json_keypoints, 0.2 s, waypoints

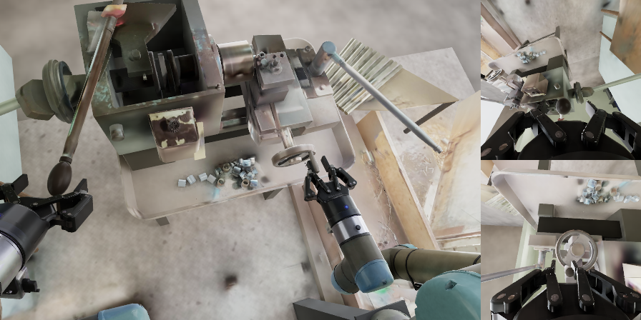R 494 -176 991, 96 0 -28, -1 100 -4, 38. L 511 373 1227, 66 -24 -71, 34 94 0, 88. Camera 315 190 1795, 27 -20 -94, -26 -96 13
{"right": {"points": [378.7, -176.4, 1024.0, 494.2, -205.3, 991.7, 493.5, -147.6, 989.4]}, "left": {"points": [431.2, 401.7, 1312.8, 528.7, 424.1, 1227.4, 492.5, 322.8, 1227.3]}}

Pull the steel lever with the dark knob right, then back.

{"right": {"points": [378.6, -186.3, 1012.1, 492.4, -215.0, 974.2, 495.3, -158.9, 983.2]}, "left": {"points": [431.4, 401.7, 1312.9, 528.8, 424.1, 1227.4, 492.6, 322.7, 1227.4]}}
